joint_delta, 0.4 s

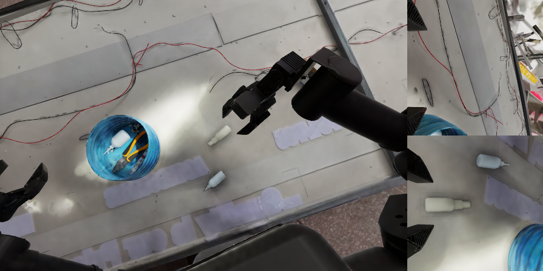R joints -21 -55 36 -123 8 23 83, 308 -140 81, -18 43 -88, 92 38 0, 63. L joints 5 7 47 -129 -31 46 -90, 371 442 156, 74 -30 -60, -37 -93 1, 103. Camera 206 -7 755, 14 -5 -99, -30 -95 0

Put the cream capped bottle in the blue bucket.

R512546549542549487467489
